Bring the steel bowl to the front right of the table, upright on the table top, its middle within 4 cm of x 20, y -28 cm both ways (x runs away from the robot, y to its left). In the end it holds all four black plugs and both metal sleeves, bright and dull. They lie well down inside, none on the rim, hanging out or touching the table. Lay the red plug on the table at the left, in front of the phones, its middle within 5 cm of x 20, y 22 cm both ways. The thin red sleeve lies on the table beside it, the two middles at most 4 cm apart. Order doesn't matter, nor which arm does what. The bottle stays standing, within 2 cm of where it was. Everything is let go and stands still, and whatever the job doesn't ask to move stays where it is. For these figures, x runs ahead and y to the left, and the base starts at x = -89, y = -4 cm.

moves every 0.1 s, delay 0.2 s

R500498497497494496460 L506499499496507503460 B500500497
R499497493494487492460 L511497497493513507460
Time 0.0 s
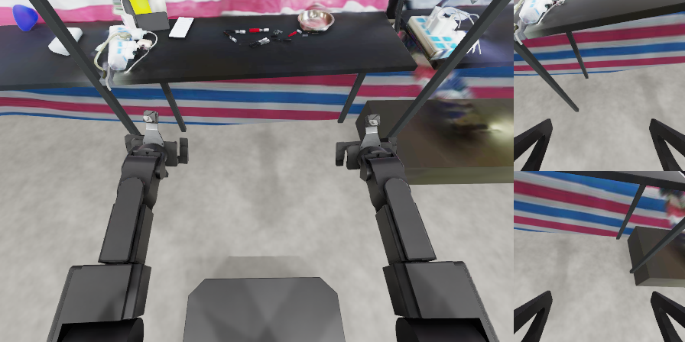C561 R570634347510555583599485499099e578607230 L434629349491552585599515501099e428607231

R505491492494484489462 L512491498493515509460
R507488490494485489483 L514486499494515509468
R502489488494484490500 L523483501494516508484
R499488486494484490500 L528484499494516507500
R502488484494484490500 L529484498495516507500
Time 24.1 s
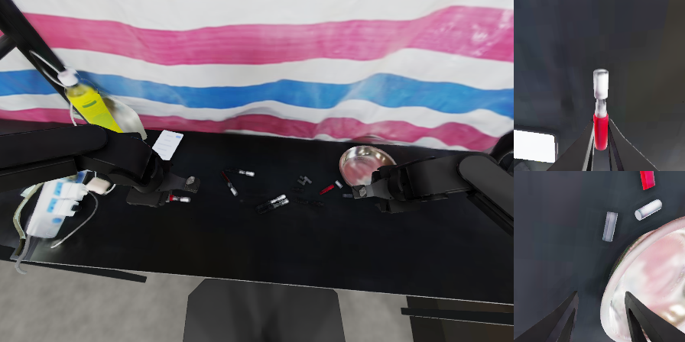C560 R578633308497597526490474596046e629571242 L447627303502600503488503401013e387539274

L496516491497500501490
L496516493
L497516493
L499516491
L501514491
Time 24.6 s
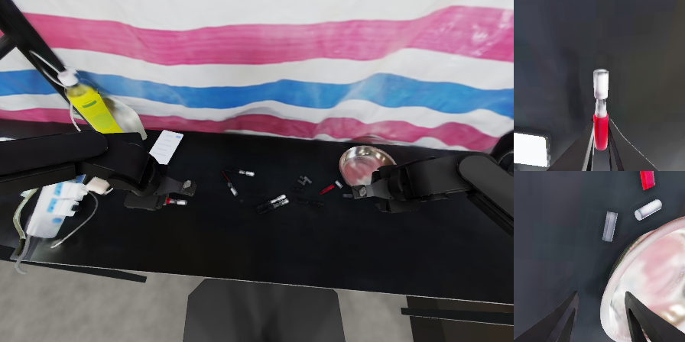C560 R578632308497597526490474596046e629571242 L444631303501600503489503401013e387540273

L502510493
L502508493
L502508493
L502508493
L502508493
L502506495
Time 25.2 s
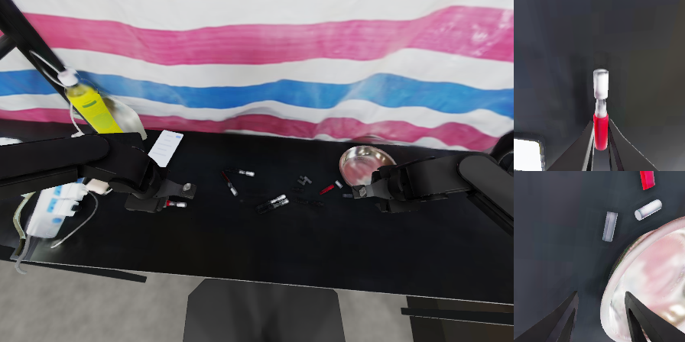C560 R578632308497597526490474596046e629571242 L444633302500600502489502401013e387541273

L501503498
hold
hold
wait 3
R500500500500500500460 L500500500500500500514
R500500499500500500460 L500500500500500500511
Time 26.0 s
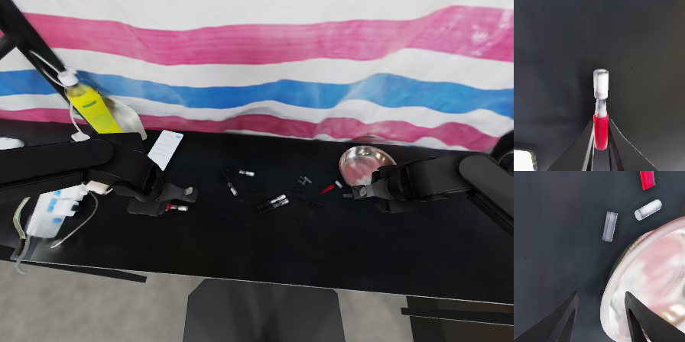C560 R578632308497597526490474596046e629571242 L444635301500600500488500401013e388543273

R500500499500500500468 L500499500500500500509
R500500499500500500489
R500500499500500500492
R500500499500500500492
R500500499500500500492
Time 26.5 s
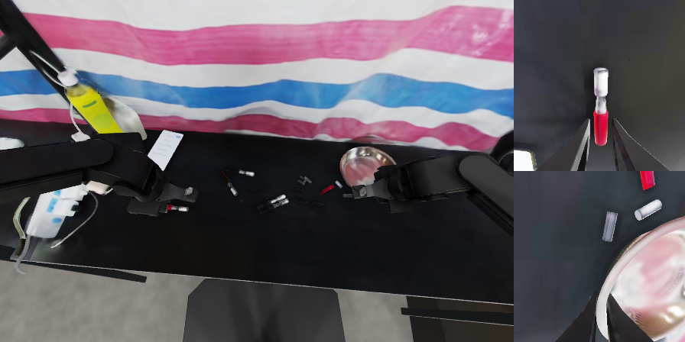C560 R578632308497597526490474596009e629571242 L444635301500600500488500401022e388542273

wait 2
L500488500
L501476500
R500487498 L512463503
R499474496 L520454510503500499500
R497472484 L533466512504499498500
R502477474 L540480511504498498500
R502483464 L545489507501499497500
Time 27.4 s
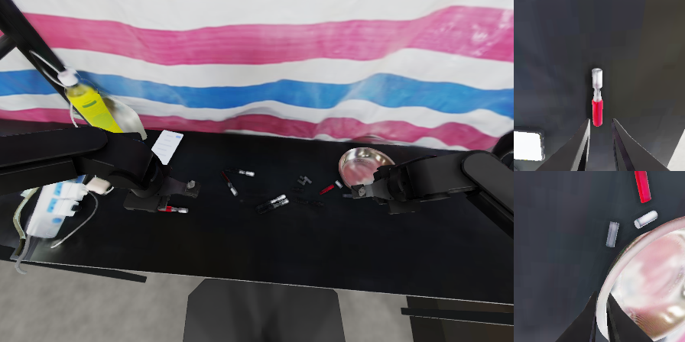C560 R575628306496597524491475596009e629570241 L448624300498600498491498400022e388540274

R497490461 L542491507501498497500
R498491463 L537493509502495498500
R498494461 L537493507502495498500
R501495473 L528494504501498498500
R500494474 L528496502500498498500
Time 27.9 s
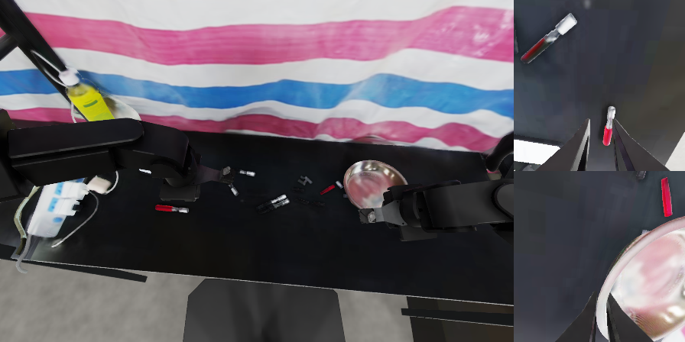C560 R574624289495597525491475596009e634566231 L466621304498600500498500400022e397544283

R501494471 L530497503500494499500
R499496459 L539497504500494498500e529504521
R499496472 L529498503500497498500e523496519
R499500476 L523498506501498501500
R501506477 L526495512502494501500
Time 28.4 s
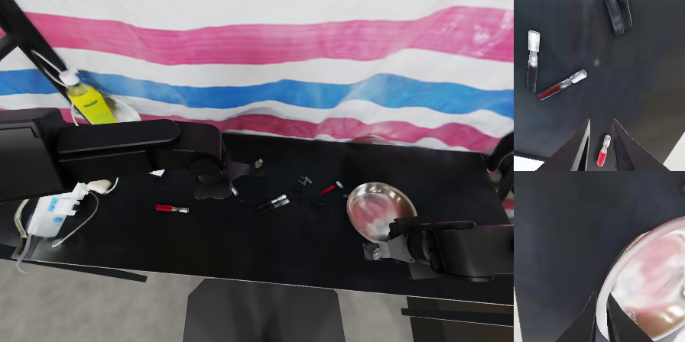C560 R572624274496597525491475596009e637563220 L482621303501600499506499400022e408549290

R498511464 L537496509501494500500
R498513476 L541496507500494499500e537497521
R498514488 L539496509501494499500e537492521
R500517496 L533496512503495501500
R500513496 L535495511502494500500
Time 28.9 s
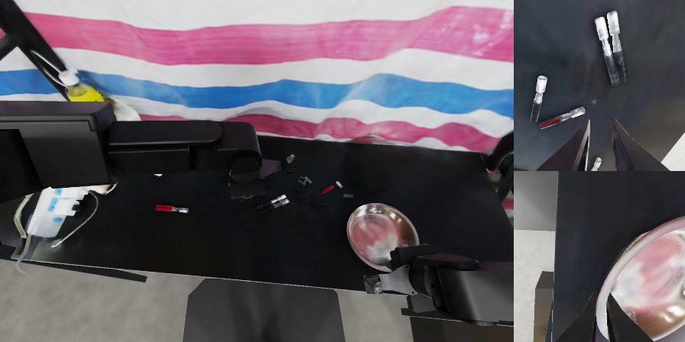C560 R572629264497596527489473596009e637562213 L498621305501600498517498401022e422551298

R501507495 L535497509500493500500e537494514
R501502496 L537496509500493500500e539490515
R501502496 L535495513503495502500
R501502497 L536496512502494500500
R501502497 L535497510501493500500
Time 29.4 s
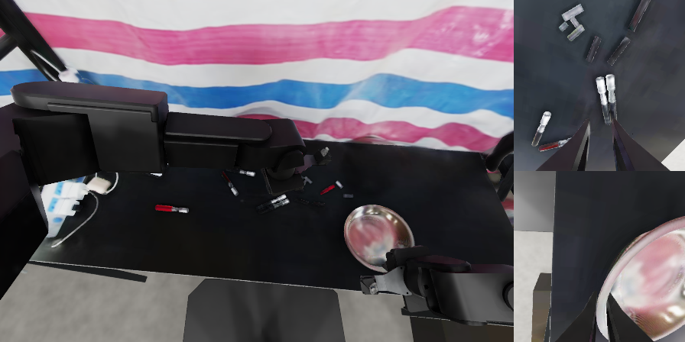C560 R572632264496596527490473596009e636563212 L516621307500600499527499404022e441550304

R501501497 L535497509501493500500e540488507
R500501498 L538496509500493499500e542486507
L535495513503495502500
L531498514502492500500
L526501511501493500500
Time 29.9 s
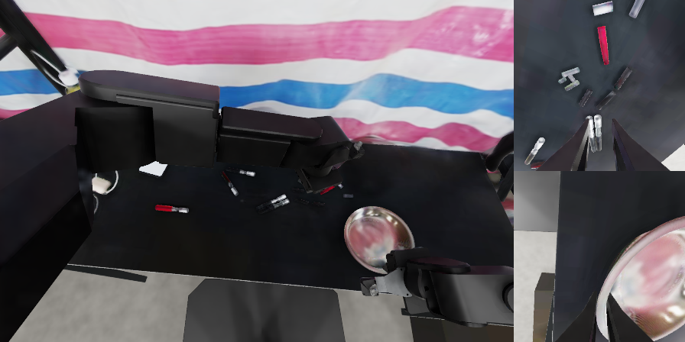C560 R572632263497596526490474596009e636563212 L534621308500600499537499407022e459549307

L520501510500494500500e524492500
L518502506500495499500e522492500
L512501507502497501500
L507500510502496501500
L503502509501496501500
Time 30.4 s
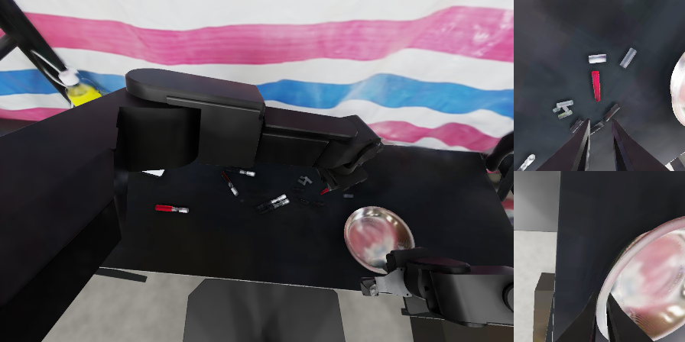C560 R572632263497596526490474596009e636563212 L546623310501600499545499411022e472548306

L502504506501496500500
L502505504501496500500
L503507501500497500500e507499499
L504508499499497500500e508500498
L501504502
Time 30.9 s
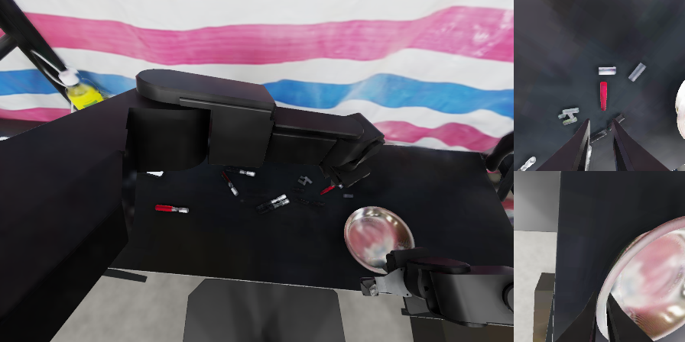C560 R572632263497596526490474596009e636563212 L548624313500600501550500414022e476548305

L500501503
hold
hold
hold
L499508501500499500511
L499514501500500500511
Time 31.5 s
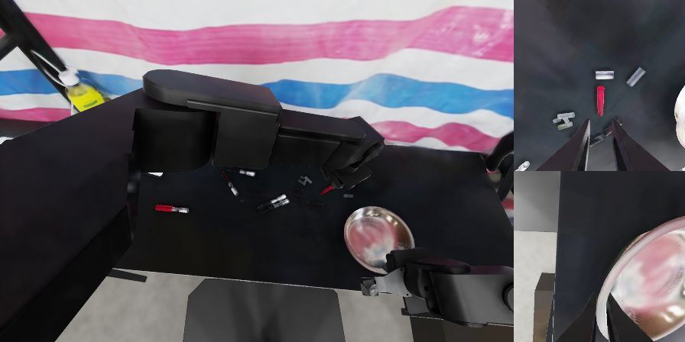C560 R572632263497596526490474596009e636563212 L549626313500600500552500414022e477548305

L498512500500500501507
L500509500
L502508500
L501510499501501500500
L500507499
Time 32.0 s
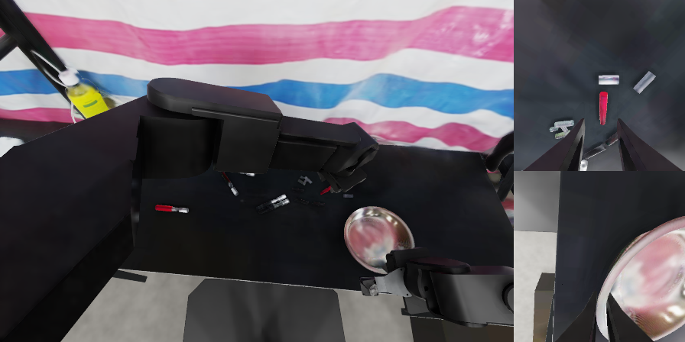C560 R572632263497596526490474596009e636563212 L548630313500600500553500415033e478550304

L500505500
L501505501
L501507499500501501500
L501506499
L501505500
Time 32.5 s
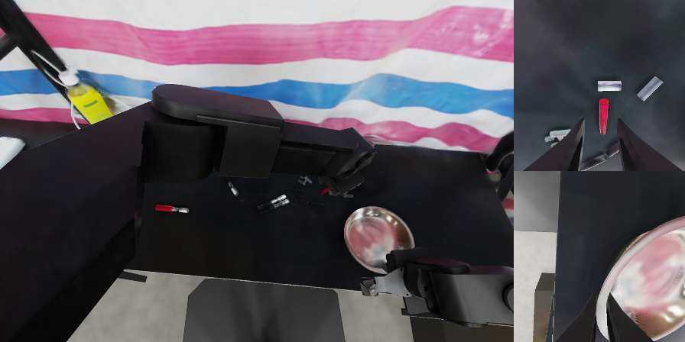C560 R572632263497596526490474596009e636563212 L548634313500600501552501415033e479552303

L501502501
L500501500
Le498504499
hold
L502500498
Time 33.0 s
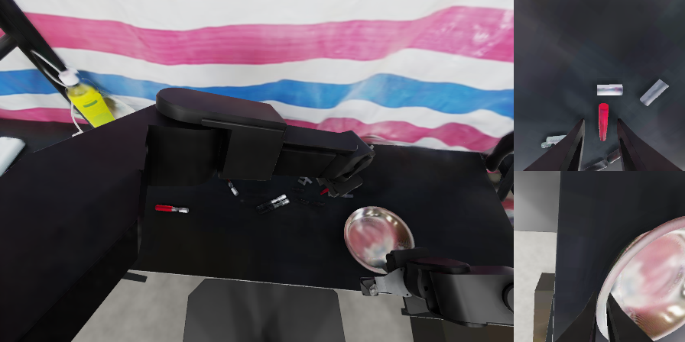C560 R572632263497596526490474596009e636563212 L548636313499600502551502414033e480553302

L501498501
L501498502
L500498502
L500498502
hold
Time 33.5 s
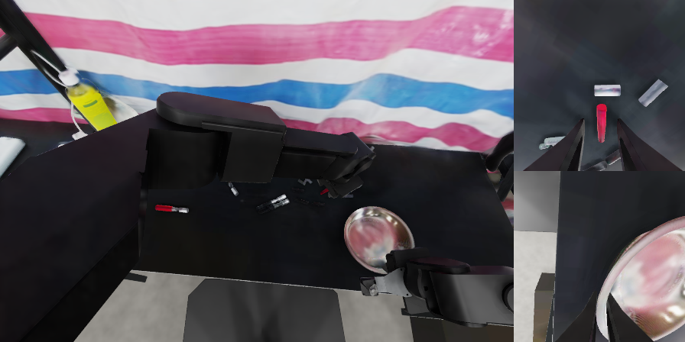C560 R572632263497596526490474596009e636563212 L548636313499600501551501414033e480554302

hold
hold
R501500500500500500525 L500500500500500500468
R501500500500500500525 L500500500500500500468
R500499500500500500520 L500501500500500500482
R499496502 L499501500500500500494
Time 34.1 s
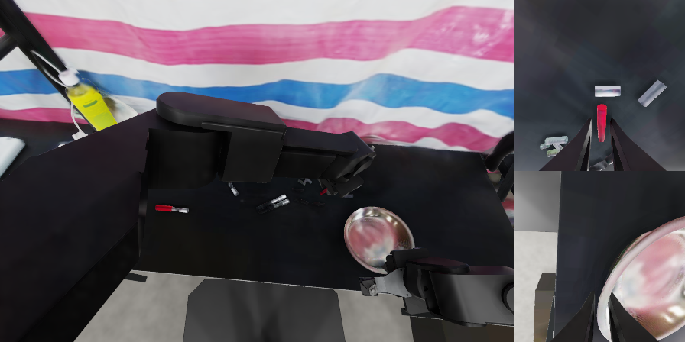C560 R572633263497597526490474596021e636563212 L549636313499600501551501414013e479554302

R499484500 L497488500500500500494
R499473497 L496476499500500500494
R498467506501499500500 L485473497500503499494
R500467514500500499500 L474474498501504498494
R500468525502500499500 L466480496
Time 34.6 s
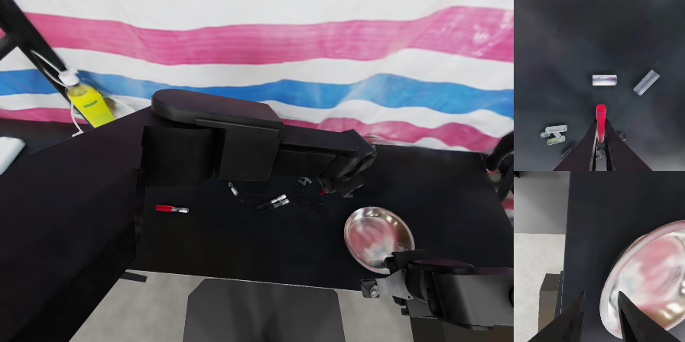C560 R571629261496597523491477597032e636563213 L547632312499600500551501414007e477553303

R499477532501500499500 L465486493500505500494
R498487536500501498500 L467489491500508499494
R497495540499503499500 L464492492501509499494
R495500525498502501500e497503529 L472496495501506500494
R498501526498502499500e499498532 L472498494501506501494
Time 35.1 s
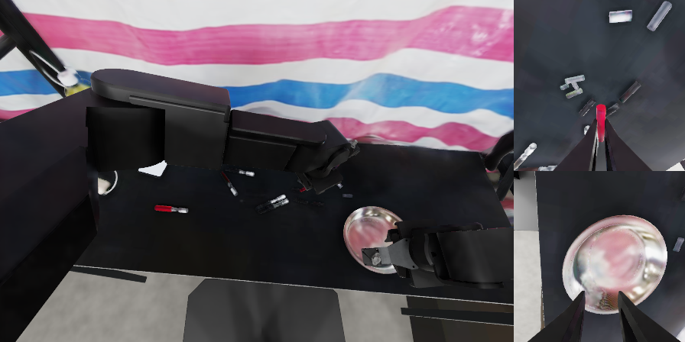C560 R569619273498598520493480598032e636564223 L532625309500600500545500411007e460548307

R500500528496502498500 L470498492501508500494e476485503
R501499539498504497500 L461498491500508501494e468483502
R497500526499503499500e497494531 L467498497500505502494
R494501524497502501500e498490533 L472499495501505501494
R502500528496501497500 L470499492501508500494
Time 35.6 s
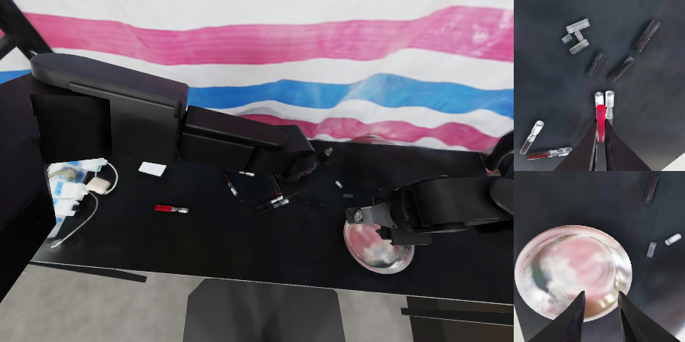C560 R565619286498599515498485599032e632567239 L516625307500600500537500407007e446544308

R504500539497504496500 L460498490500508501494
R497500526498503500500e496490529 L467499497500504502494
R496504522498502500500e497486528 L471498495500505501494
R504506523496501497500 L470498492501507500494
R505508530496504498500 L459498491500507501494
